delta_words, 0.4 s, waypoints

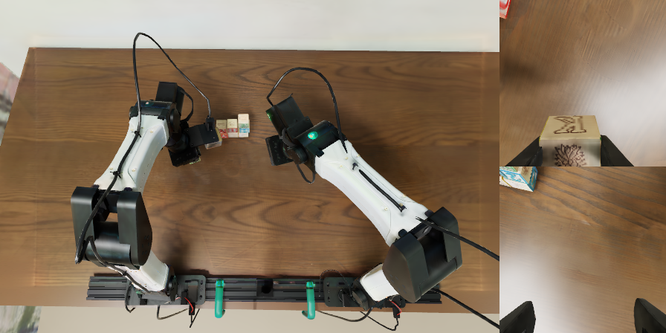R 89 747 318, -9 92 39, 97 -2 25, 60. L -154 792 316, 18 98 6, 33 0 -94, 30. Camera 896, 0 94 33, 100 0 0

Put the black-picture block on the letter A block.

R near 1 tipaway 0 open 1 L right 54 up 28 away 90 tipaway 1 cw 9 close 30
